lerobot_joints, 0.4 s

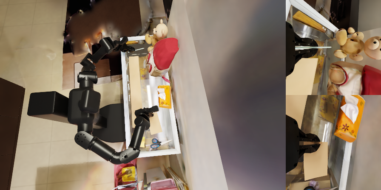R joints -89 -36 94 -104 -143 25 -71, 496 -53 31, 41 5 -91, 16 -99 2, 9. L joints 18 41 54 -113 30 70 -27, 376 649 39, 74 15 -65, 19 -98 0, 8. Camera 399 -257 1356, 2 29 -96, 100 -9 0
{"right_j1.pos": -89.1, "right_j2.pos": -36.2, "right_j3.pos": 93.5, "right_j4.pos": -104.1, "right_j5.pos": -143.0, "right_j6.pos": 25.3, "right_j7.pos": -70.9, "right_grip.pos": 8, "left_j1.pos": 18.0, "left_j2.pos": 41.0, "left_j3.pos": 54.4, "left_j4.pos": -112.7, "left_j5.pos": 30.5, "left_j6.pos": 69.6, "left_j7.pos": -27.0, "left_grip.pos": 7}

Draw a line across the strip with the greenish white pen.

{"right_j1.pos": -90.6, "right_j2.pos": -38.0, "right_j3.pos": 93.8, "right_j4.pos": -107.6, "right_j5.pos": -141.0, "right_j6.pos": 30.6, "right_j7.pos": -68.5, "right_grip.pos": 0, "left_j1.pos": 21.4, "left_j2.pos": 42.8, "left_j3.pos": 56.7, "left_j4.pos": -114.6, "left_j5.pos": 31.2, "left_j6.pos": 70.5, "left_j7.pos": -31.0, "left_grip.pos": 0}
